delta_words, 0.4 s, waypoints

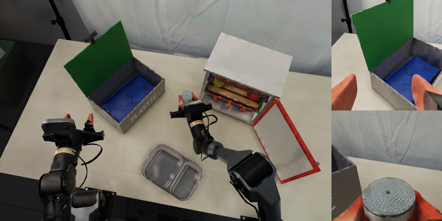R 83 843 457, -23 17 96, 97 3 23, 43. L -260 657 284, -3 38 92, 100 2 2, 59. Camera 970, 0 90 43, 100 0 0

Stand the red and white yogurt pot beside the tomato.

R right 162 up 48 near 45 tipaway 2 cw 31 tipright 1 close 5 L right 0 close 1
